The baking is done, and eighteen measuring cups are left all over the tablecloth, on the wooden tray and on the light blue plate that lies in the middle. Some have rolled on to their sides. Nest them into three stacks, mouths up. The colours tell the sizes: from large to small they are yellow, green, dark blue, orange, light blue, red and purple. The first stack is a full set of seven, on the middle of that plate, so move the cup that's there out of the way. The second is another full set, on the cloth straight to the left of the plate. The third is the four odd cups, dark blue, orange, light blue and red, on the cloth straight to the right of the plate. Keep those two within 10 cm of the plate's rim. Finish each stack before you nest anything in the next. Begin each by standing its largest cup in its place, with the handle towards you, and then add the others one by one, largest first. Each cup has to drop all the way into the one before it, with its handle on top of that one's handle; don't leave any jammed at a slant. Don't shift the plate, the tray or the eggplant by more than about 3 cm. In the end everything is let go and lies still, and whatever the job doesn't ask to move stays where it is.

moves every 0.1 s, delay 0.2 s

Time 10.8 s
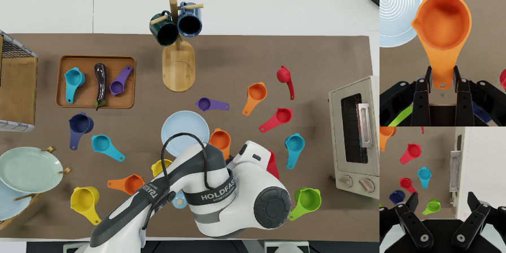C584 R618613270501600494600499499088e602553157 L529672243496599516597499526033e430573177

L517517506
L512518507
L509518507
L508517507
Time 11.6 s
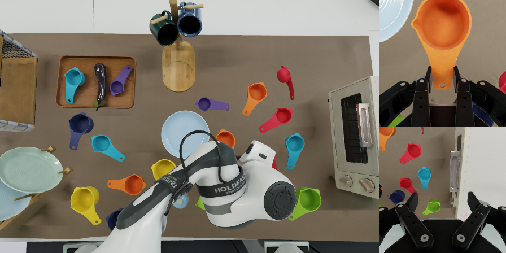C584 R618613270501600494600499499088e602553157 L534679243495599515596501526033e435578180

L511513507
L510510507
L510508508
L509506507
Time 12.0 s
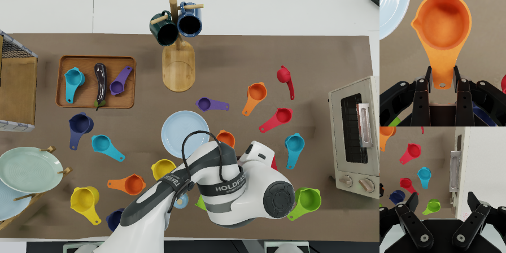C584 R618613270501600494600499499088e602553157 L534682243495599515596501526033e436579180

L509506507
L509506507
L508506506
L506505505
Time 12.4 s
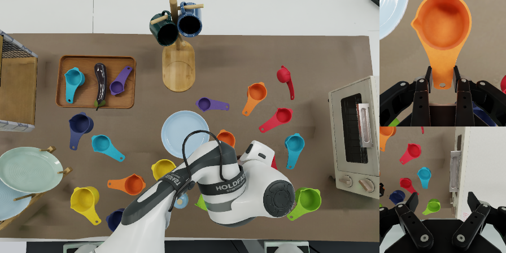C584 R618613270501600494600499499088e602553157 L535682243495599515596501526033e436580181

L504503503
hold
L499498500
L497498498
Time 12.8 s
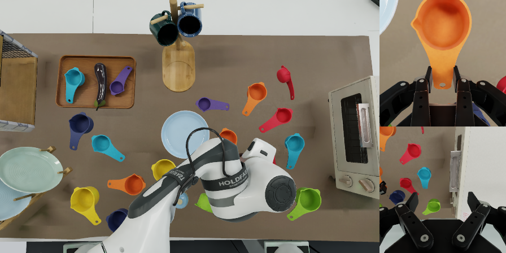C584 R618613270501600494600499499088e602553157 L537684245496599515596500527033e438583182

L496498498
L497498498
L497498498
L497498499
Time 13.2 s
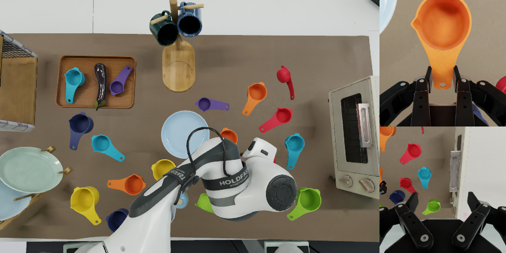C584 R618613270501600494600499499088e602553157 L537684245496599515596500527033e438583182

L497498499
L497498499
L498498499
L498498499
L498498499
L498499499
L498500499
